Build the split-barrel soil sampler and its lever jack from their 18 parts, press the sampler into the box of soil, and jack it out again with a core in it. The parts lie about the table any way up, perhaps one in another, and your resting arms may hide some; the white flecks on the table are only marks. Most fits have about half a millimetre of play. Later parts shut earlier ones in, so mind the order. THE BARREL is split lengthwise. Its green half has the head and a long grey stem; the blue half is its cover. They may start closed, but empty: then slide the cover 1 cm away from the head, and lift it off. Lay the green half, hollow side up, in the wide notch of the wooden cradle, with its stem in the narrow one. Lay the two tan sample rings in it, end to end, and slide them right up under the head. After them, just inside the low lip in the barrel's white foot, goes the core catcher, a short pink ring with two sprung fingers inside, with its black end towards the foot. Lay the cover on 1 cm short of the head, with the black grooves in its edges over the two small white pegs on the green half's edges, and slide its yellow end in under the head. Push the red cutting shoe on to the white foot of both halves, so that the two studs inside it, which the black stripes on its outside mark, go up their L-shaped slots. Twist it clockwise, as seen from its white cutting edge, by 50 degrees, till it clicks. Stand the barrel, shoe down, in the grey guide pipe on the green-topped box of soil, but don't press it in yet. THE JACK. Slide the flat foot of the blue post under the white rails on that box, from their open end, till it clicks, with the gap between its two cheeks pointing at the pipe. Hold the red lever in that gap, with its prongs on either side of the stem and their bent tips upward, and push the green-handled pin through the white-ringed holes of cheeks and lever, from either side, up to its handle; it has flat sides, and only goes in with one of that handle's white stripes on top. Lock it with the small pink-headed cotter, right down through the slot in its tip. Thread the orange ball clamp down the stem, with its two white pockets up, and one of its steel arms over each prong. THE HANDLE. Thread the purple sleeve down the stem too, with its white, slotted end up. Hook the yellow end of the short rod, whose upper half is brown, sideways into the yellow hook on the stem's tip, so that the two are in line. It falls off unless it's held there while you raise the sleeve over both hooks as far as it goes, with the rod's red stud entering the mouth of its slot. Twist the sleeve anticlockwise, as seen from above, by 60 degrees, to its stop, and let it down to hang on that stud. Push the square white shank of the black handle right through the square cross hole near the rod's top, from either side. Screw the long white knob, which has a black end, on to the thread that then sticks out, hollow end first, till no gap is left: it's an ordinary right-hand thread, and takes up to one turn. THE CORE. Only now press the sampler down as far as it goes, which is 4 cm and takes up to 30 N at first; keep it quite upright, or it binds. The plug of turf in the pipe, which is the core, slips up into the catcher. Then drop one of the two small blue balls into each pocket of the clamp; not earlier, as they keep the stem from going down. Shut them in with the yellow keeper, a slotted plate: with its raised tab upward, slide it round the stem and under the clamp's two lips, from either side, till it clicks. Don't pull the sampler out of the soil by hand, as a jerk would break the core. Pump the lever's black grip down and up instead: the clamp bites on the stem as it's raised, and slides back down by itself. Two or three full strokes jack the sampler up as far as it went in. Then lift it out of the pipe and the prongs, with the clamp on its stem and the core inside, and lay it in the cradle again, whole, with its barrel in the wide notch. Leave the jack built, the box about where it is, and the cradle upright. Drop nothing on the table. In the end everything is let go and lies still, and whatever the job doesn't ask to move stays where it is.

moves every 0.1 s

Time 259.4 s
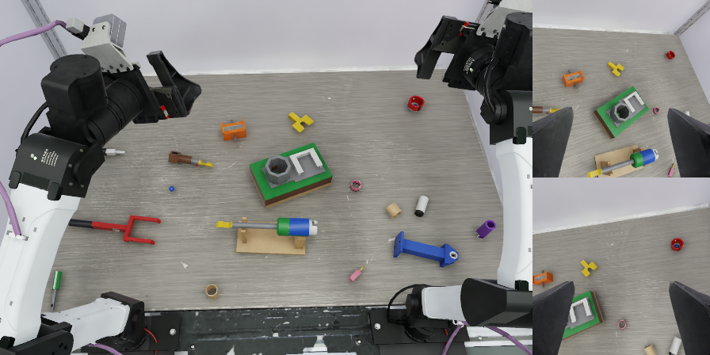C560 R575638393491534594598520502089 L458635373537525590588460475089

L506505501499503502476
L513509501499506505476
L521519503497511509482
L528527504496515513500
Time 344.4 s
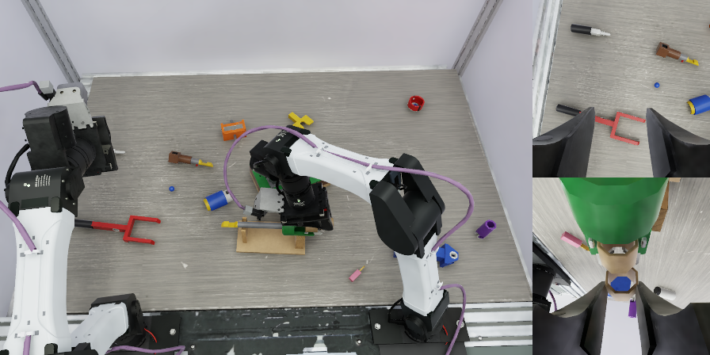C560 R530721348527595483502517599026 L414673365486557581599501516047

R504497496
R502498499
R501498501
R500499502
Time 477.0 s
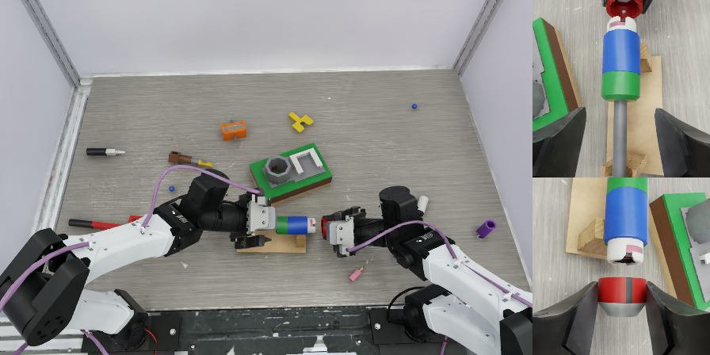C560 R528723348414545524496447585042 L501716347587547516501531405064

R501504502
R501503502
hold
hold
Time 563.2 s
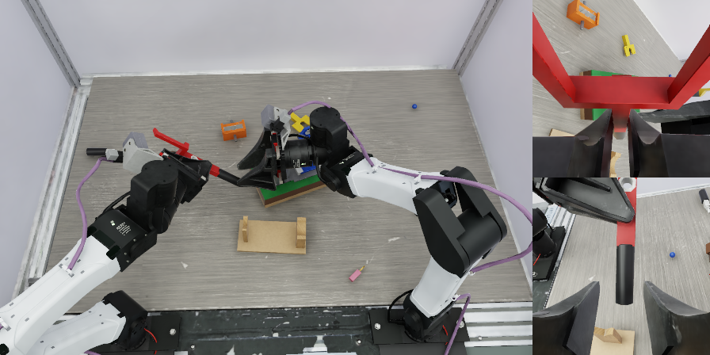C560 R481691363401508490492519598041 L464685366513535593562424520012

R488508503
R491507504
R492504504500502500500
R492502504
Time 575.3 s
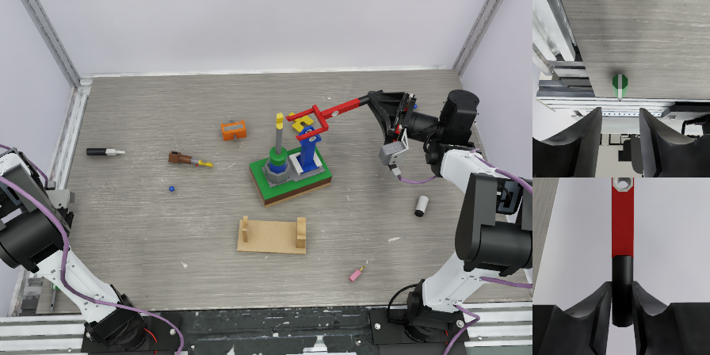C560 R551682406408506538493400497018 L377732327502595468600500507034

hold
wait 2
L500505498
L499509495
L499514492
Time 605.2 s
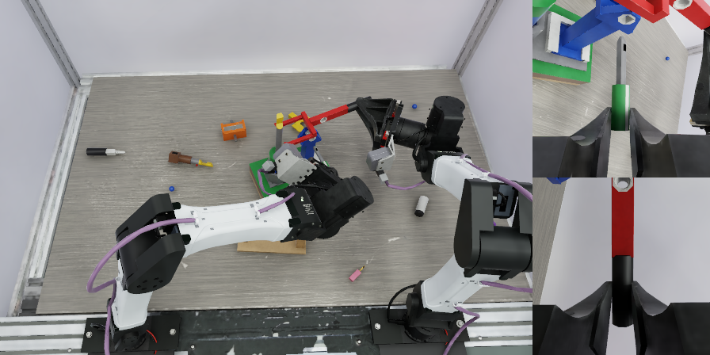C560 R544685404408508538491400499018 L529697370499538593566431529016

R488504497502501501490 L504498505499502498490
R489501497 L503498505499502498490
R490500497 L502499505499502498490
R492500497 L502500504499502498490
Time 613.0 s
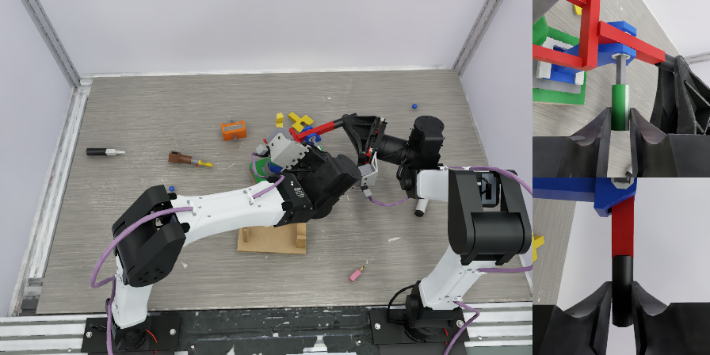C560 R539696401408507538491400499018 L526697380499537593564429529016

hold
hold
hold
hold
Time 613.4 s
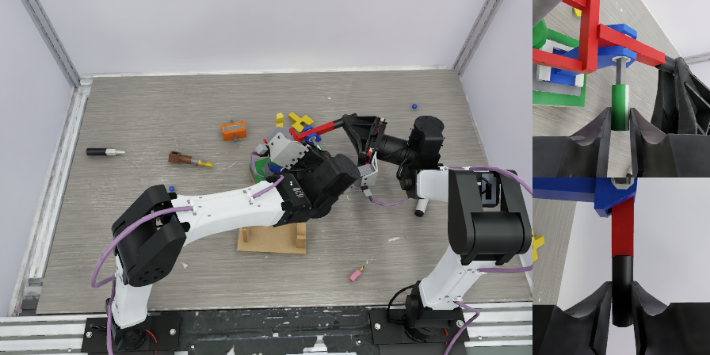C560 R539696401408508538491400499018 L526697380499537593564429529016

hold
L500499498
L500499498
L500499498
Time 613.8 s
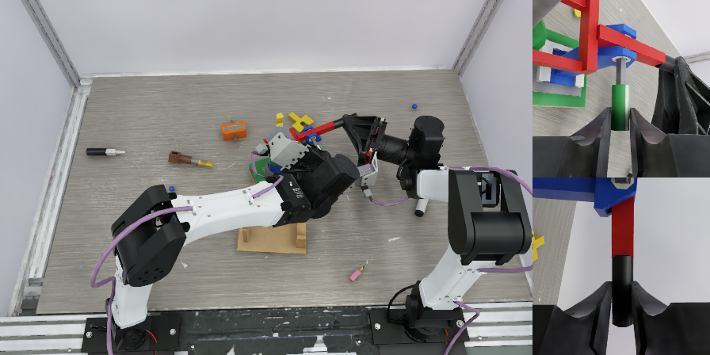C560 R539696401408508538491400499018 L526697381500537593565429528016

L500499498
L500499498
hold
hold
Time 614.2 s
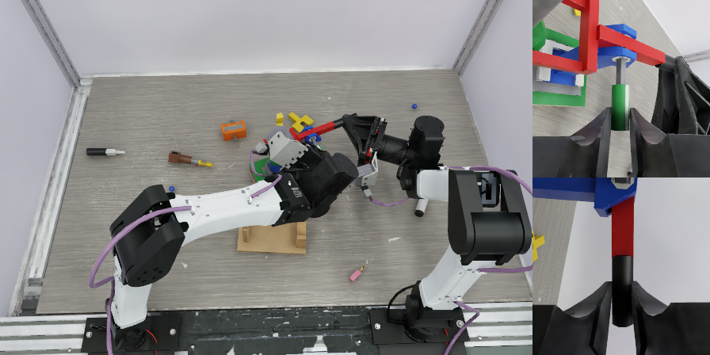C560 R539696401408508538491400499018 L526697380500537593565429528016

hold
L500500501
L500500503
L499500506500501500490
L498500509
L496500512
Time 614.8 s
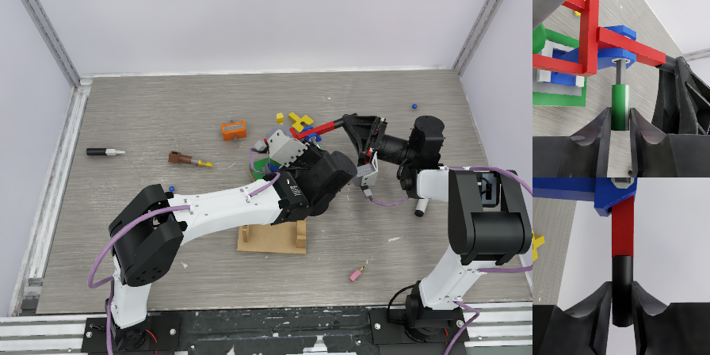C560 R539696401408508538491400499018 L525697381502538592565430528016

L496500513
L497501511
L496501512
L496501514
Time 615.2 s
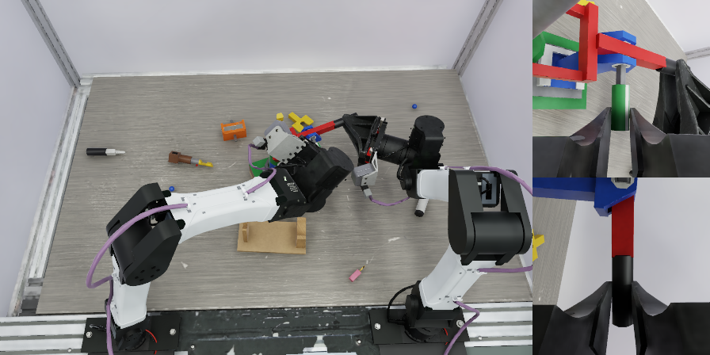C560 R539696401408508538491400499018 L525697383503539592566430528016

L496500514
L497501512
L497500511
L496500511
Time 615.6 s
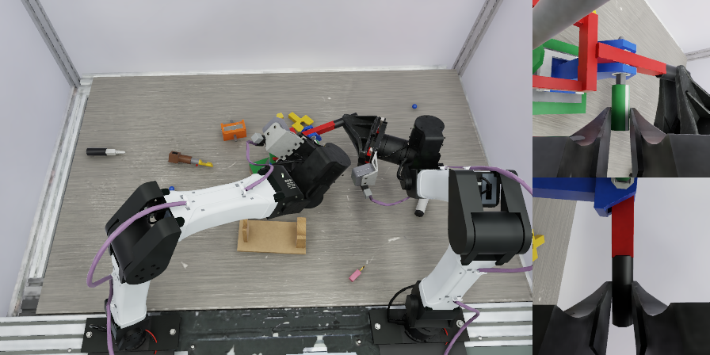C560 R539696401408508538491400499018 L524697384503539592566430528016

L496500511
L497501510502498500490
L497501510502498499490
L497501510502498499490
L497500510502498499490
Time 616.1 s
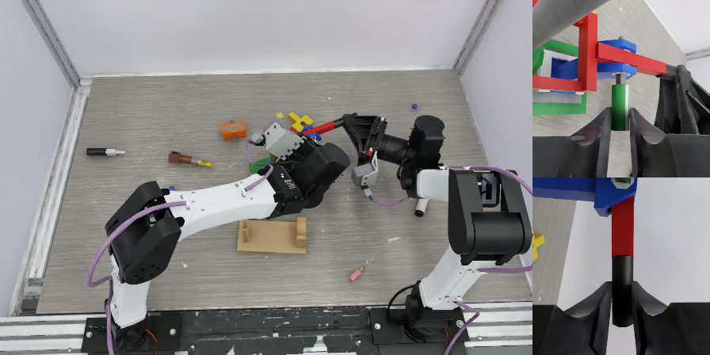C560 R539696401408508538491400499018 L524697384503539592567430527016

L497500510502497499490
L497500510501497499490
L497500510501497499490
L497500510501497499490
L497500510502497499490
L497500510502497499490
L497500510501497499490
L497500510501497499490
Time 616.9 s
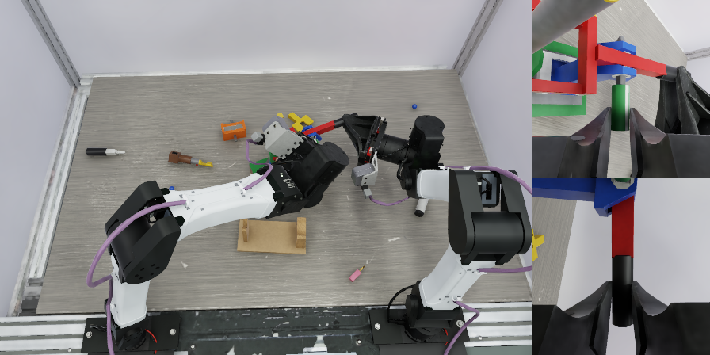C560 R539696401408508538491400499018 L524697385503539592566430527016

L498500508502497499490
L500500503
hold
hold
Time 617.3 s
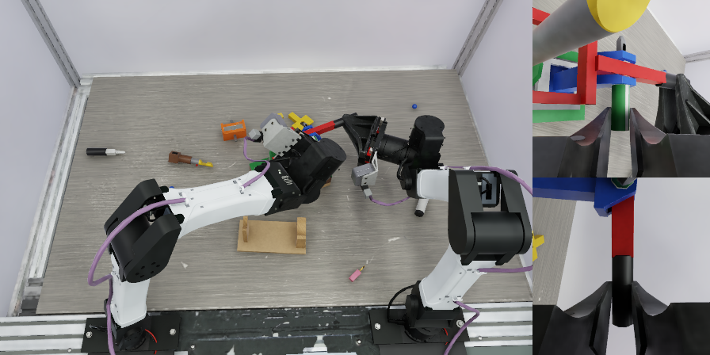C560 R539696401408508538491400499018 L523697386504539592565429527016

hold
hold
hold
hold
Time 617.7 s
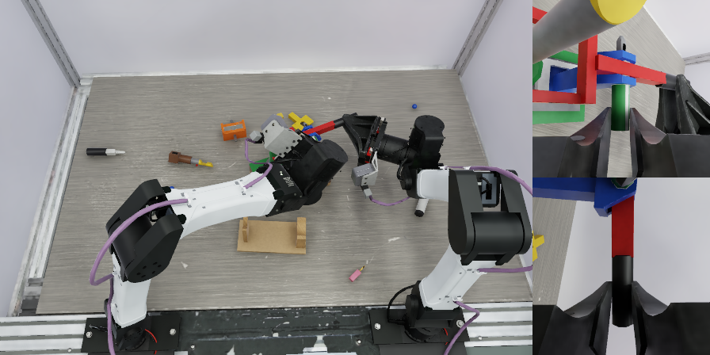C560 R539696401408508538491400499018 L523697386502538593565429527016

hold
hold
hold
R499501500500500500522 L500500500500500500522
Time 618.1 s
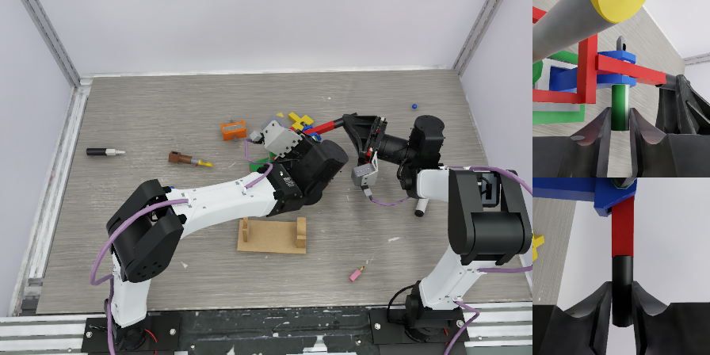C560 R539696401408508538491400499019 L523697387502537593565429527016

R500501500500500500522 L500500500500500500522
R500501500500500500520 L500500500500500500520
R501502502 L502502496498502500500
R502502503 L502503495497503501500
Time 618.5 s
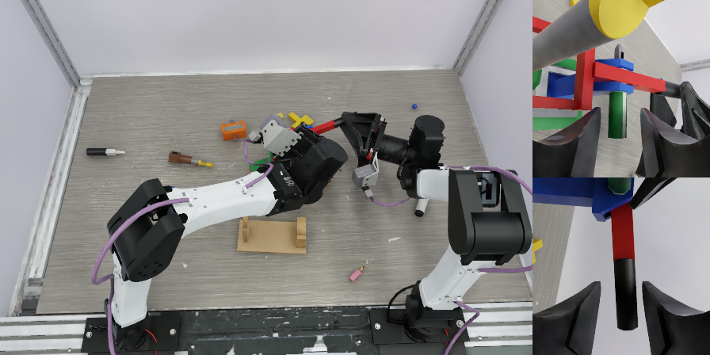C560 R538695400407507536492400498039 L523696388500535594564428527036

R502502503 L502502495497502501500
R502502503 L502502495497502501500
R502502503 L502502495497502501500
R502502502 L502502496498502501500
R501502502 L502502496
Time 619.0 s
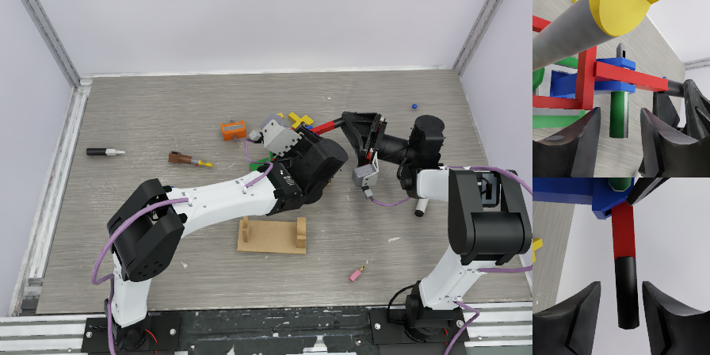C560 R538695401407507537492400498039 L523697387500537593565430528036

R501502501 L502501497
R501502501 L502499498
L502499498
L502498499
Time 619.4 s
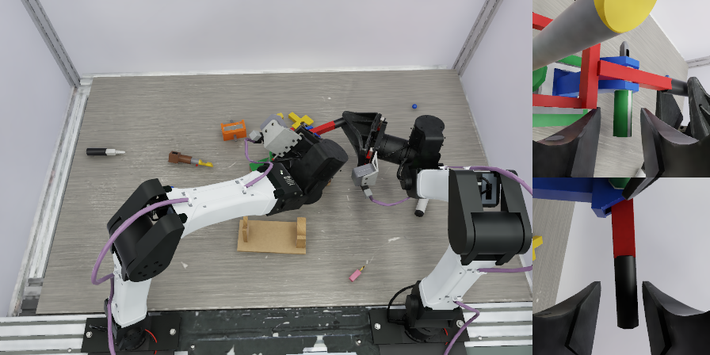C560 R539695401408507538491400498039 L522698387500538593566430528036

L502498499
L502498499
L502498499
L502498499
L501498500
L501498500
L500498500
L501498500
L500498500
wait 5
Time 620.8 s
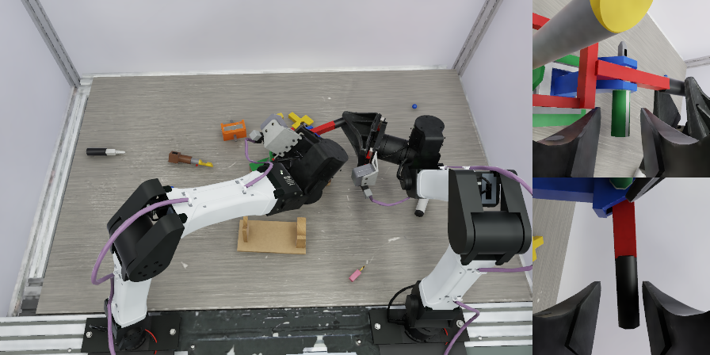C560 R539696401408507538491400498039 L523697387501538593566430528036

hold
R503500497 L499498495
R507499494500499500500 L499495491
R512499489 L496492484
R516495486501498501500 L493488479
R522491483503498500500 L490484471
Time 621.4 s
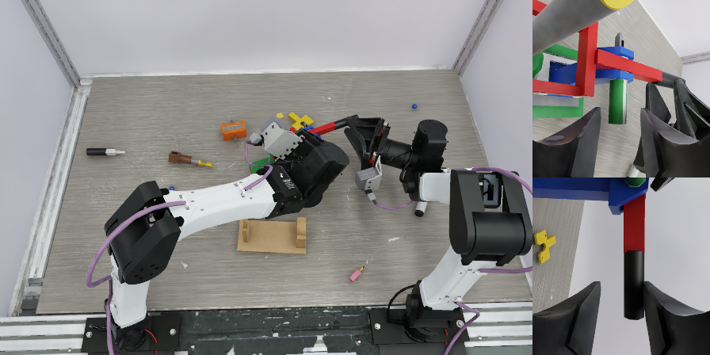C560 R542699399408509538492400503039 L524695384503538593564428527036

R525487481504499500500 L486481468500498502500
R521492482501501498500 L480480465499498503500
R516499484496504498500 L474480464498498504500
R508503487495503497500 L473485469498498505500
